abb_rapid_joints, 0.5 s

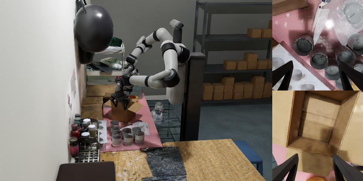R joints -47 60 -69 -133 25 64 -26, 321 -114 179, 6 19 -98, 97 -25 1, 53. L joints -26 63 -41 -127 -28 0 -80, 374 135 175, -6 -14 -99, -73 69 -5, 73. Camera 453 1796 897, -10 -93 -34, -99 11 0
T_ROB_R: MoveAbsJ [-47.4,60.2,-69.2,-133.2,24.5,64.2,-26.1], vmax, fine, tool0;
T_ROB_R: g_MoveTo 53.4;
T_ROB_L: MoveAbsJ [-26.4,62.6,-41.5,-126.5,-28.1,0.1,-79.6], vmax, fine, tool0;
T_ROB_L: g_MoveTo 73.0;

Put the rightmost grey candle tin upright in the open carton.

T_ROB_R: MoveAbsJ [-45.6,57.2,-68.3,-130.2,31.6,63.8,-18.1], vmax, fine, tool0;
T_ROB_R: g_MoveTo 54.4;
T_ROB_L: MoveAbsJ [-24.6,57.4,-41.4,-123.3,-28.8,10.5,-78.9], vmax, fine, tool0;
T_ROB_L: g_MoveTo 73.8;
